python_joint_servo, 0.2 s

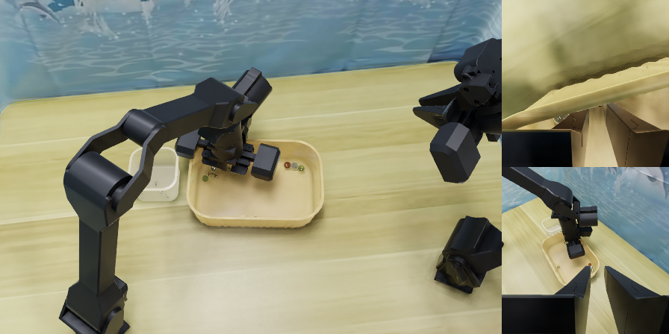R joints -8 48 91 -80 1 0, 120 -186 374, 55 57 -61, 72 -69 1, 13. L joints 5 113 75 -49 -1 -17, 267 57 15, 6 -3 -100, -45 -89 0, 13. Camera -226 89 935, 47 -7 -88, -16 -99 -1
right.servo_j([-0.146, 0.843, 1.589, -1.402, 0.021, 0.006])
right.gripper.move(0.013)
left.servo_j([0.092, 1.970, 1.316, -0.855, -0.024, -0.297])
left.gripper.move(0.013)

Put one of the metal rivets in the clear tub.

right.servo_j([-0.156, 0.864, 1.589, -1.402, 0.013, 0.005])
right.gripper.move(0.014)
left.servo_j([0.093, 1.970, 1.316, -0.855, -0.023, -0.296])
left.gripper.move(0.007)
